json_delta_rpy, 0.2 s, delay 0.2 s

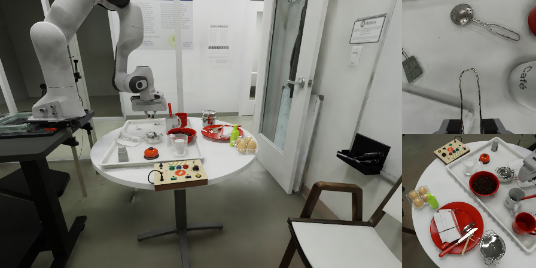R 370 168 116, 5 10 -99, 98 -20 3, 16. Camera 441 -1025 441, 18 92 -35, 98 -19 0

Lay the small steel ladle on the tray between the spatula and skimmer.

{"arm": {"position": {"x": -9.8, "y": 24.3, "z": -12.3}, "grip": 0.17}}
